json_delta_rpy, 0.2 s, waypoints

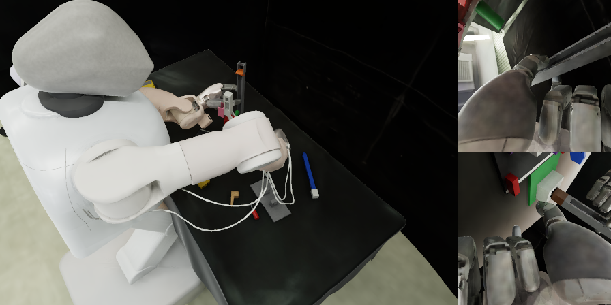R 545 -54 44, -1 72 -69, -93 25 27, 47, tips -51 -69 201, -47 -125 200, -22 -78 97, -3 -80 91, 16 -85 80. L 525 58 174, 55 -84 -1, 84 55 -2, 14, tips -40 85 192, -40 108 193, -25 78 97, -3 80 93, 15 86 83. Camera -18 -594 950, 36 49 -79, 80 -61 -1

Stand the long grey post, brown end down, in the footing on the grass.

{"right": {"position": {"x": -0.1, "y": 0.2, "z": 0.0}, "grip": 0.53, "thumb": {"thumb_x": 0.0, "thumb_y": -0.1, "thumb_z": 0.0}, "index": {"index_x": 0.1, "index_y": 0.2, "index_z": 0.0}}, "left": {"position": {"x": 0.2, "y": -0.6, "z": -1.2}, "rotation": {"roll": 0.0, "pitch": 0.0, "yaw": 0.7}, "grip": 0.06, "thumb": {"thumb_x": 0.0, "thumb_y": -0.1, "thumb_z": 0.0}, "index": {"index_x": 0.0, "index_y": 0.1, "index_z": 0.0}, "middle": {"middle_x": 0.0, "middle_y": 0.0, "middle_z": -0.1}}}
